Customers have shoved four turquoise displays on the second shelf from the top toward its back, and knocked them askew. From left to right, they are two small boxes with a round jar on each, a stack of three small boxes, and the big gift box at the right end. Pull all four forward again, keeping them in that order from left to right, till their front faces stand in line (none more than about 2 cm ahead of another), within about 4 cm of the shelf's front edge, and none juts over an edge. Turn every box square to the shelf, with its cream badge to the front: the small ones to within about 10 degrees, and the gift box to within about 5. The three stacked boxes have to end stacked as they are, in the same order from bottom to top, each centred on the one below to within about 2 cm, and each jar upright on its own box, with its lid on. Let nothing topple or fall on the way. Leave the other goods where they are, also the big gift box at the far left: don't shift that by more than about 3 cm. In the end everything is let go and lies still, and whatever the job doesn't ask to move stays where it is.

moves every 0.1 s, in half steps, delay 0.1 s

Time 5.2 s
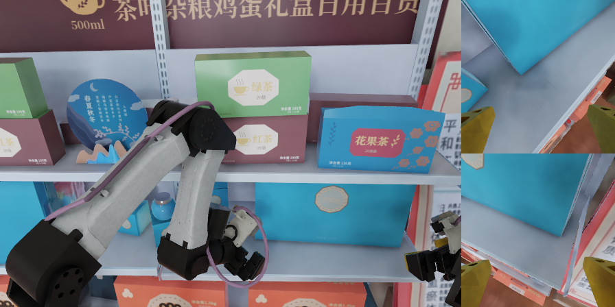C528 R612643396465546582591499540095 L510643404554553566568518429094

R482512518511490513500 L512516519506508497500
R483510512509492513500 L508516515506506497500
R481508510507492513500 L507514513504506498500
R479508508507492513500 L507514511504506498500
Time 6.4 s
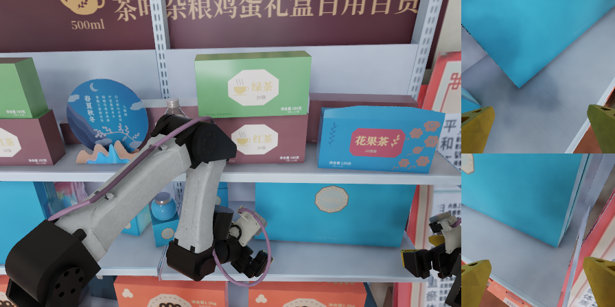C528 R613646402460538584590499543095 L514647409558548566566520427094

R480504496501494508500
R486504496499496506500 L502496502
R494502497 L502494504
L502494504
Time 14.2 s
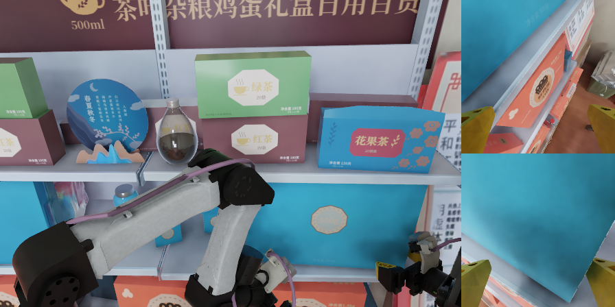C528 R599654400454521586588501547095 L529664386566556550552515416095

R540488501 L443420608527464489500
R546490503 L452416607529466489500
R548490503 L460416604531468489500
R550490504500508500500 L464416603531468489500
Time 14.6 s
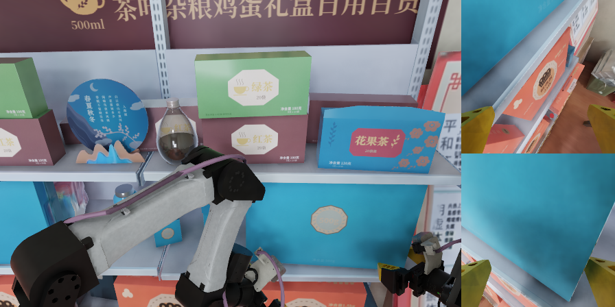C528 R599653400450519584586502551095 L523664387564558550554512416095

R554490506500510498500 L464418603531468489500
R559488509500510498500 L460418604531468491500
R561488511500510496500 L458420604531468491500
R557488511500510496500 L464418605531468491500
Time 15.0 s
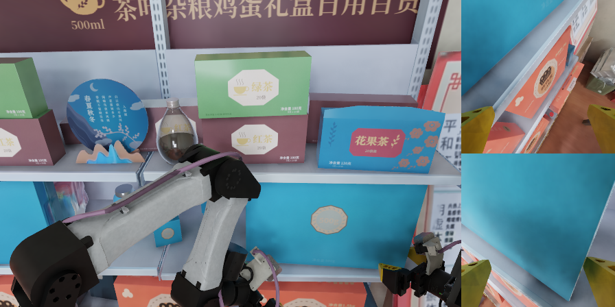C528 R600654400447518583585504553095 L521664387564559549553512416095

R555486510501512494500 L470420603533468492500
R555484510501514492500 L475420600533468492500
R555484510501514492500 L475422600533468492500
R555484510501514492500 L475422600531468491500
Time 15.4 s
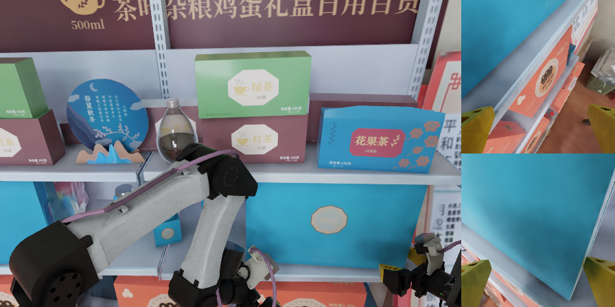C528 R600654400446518583584505554095 L520664388564558549553512416095

R555484510501514492500 L475422600531468491500
R549486510501512492500 L477428592531470491500
R533492508501510494500 L482446568525474495500
R516502504498506496500 L484472538516482500500
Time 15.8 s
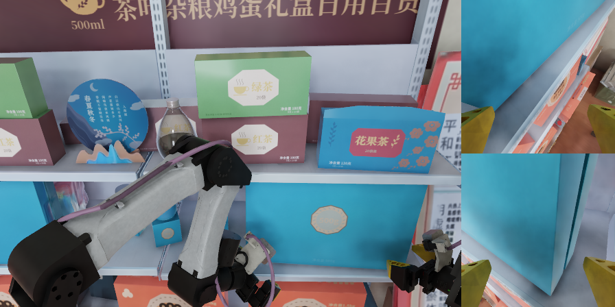C528 R605652401450518585586503550095 L519656397563551558560516421095

R504506500 L486492519510486503500
R502506500 L487498511506490503500
L491498507504494502500
L496498504
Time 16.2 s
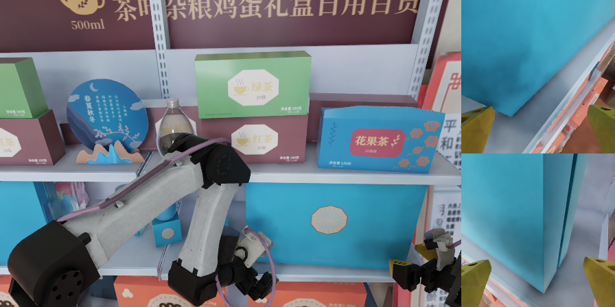C528 R607652401452519586587502548095 L517654400559548564564520426095

hold
hold
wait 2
R490502499 L489500491496504502500
R482504498498498500500 L478500483494508503500
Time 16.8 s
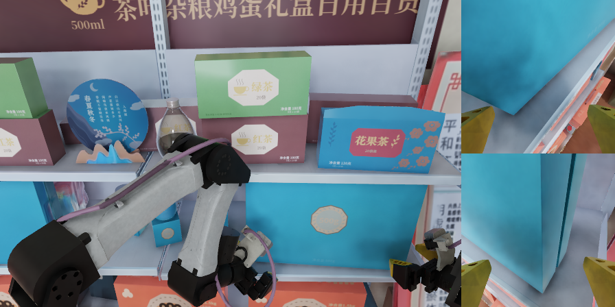C528 R607652401452520586588502548095 L516654400558549565565521427095

R468506498 L472500501496512504500
R456506497496496500500 L477496522500516498500
R448506500 L501492544507516493500
R452506499 L519494548509514489500
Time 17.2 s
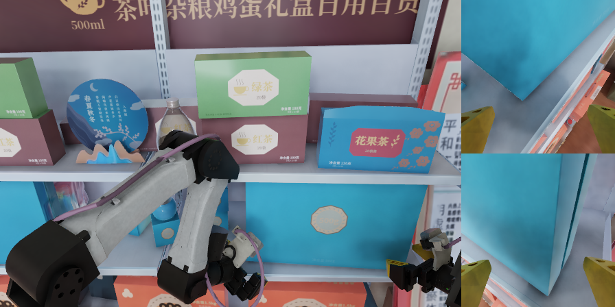C528 R604652401452521585587501549095 L510655401558551563563521425095

R464506498 L530500538507512489500
R472508495 L522512517501510494500
R473512491 L517526494494508499500
R471512489496500504500 L514536481490506503500
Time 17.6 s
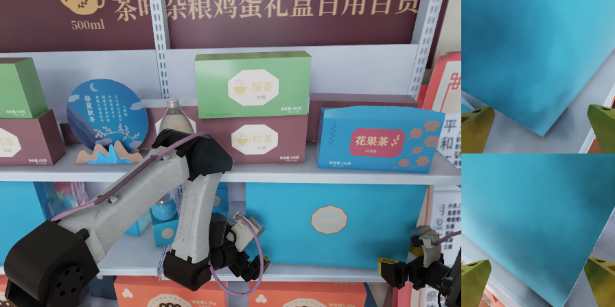C528 R600651402451521585587499550095 L515649411564540566562524425095

R471512489495500506500 L515538478490506503500
R469512488495500506500 L515542476487504505500
R469512490495498506500 L515544472487504505500
R469512488495496506500 L509548473485502506500
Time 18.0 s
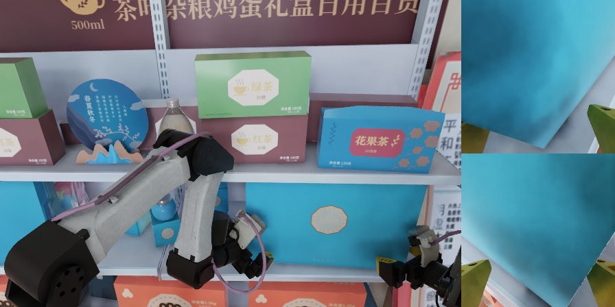C528 R599651403453522586588498548095 L517648412566537566561524425095

R467512486495496506500 L507548475485500506500
R463512486495496507500 L509548473483502506500
R465512486495496507500 L507548471483502506500
R465512486497494508500 L507548471483504506500
